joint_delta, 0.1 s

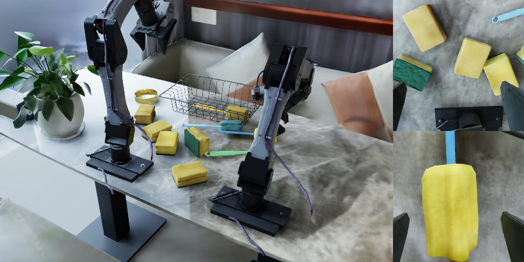R joints 2 124 92 -72 -38 -113, 366 -143 41, -19 61 -77, 94 34 3, 84. L joints 10 86 110 -88 6 10, 274 266 306, 45 -3 -89, -3 -100 2, 87. Camera -791 -494 757, 75 42 -52, 48 -87 0

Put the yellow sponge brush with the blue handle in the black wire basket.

R503525498506505505501
